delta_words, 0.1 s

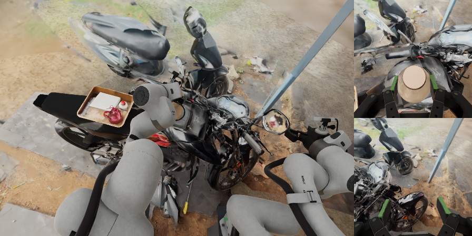R 544 751 444, 4 53 84, 100 -4 -3, 91. L 13 768 635, 37 70 60, 83 4 -56, 62. Camera 1950, 1 84 54, 100 -2 0

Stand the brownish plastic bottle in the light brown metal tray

L left 2 up 19 near 1 tipaway 0 close 40
